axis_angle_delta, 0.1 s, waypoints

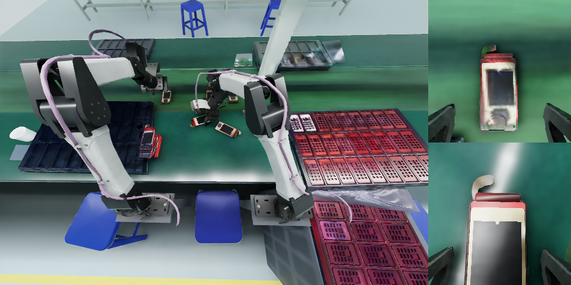R 408 54 19, -20 54 -82, 94 35 0, 76. L 556 286 86, 55 0 -83, 1 -100 1, 75. Camera 22 -20 558, 41 3 -91, 2 -100 -2

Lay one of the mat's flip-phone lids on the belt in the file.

right position: -0.1 0.0 -0.2; gripper: 7.7
left position: -0.1 0.0 0.0; rotation: 0.14 0.31 -0.94 0.4; gripper: 7.6
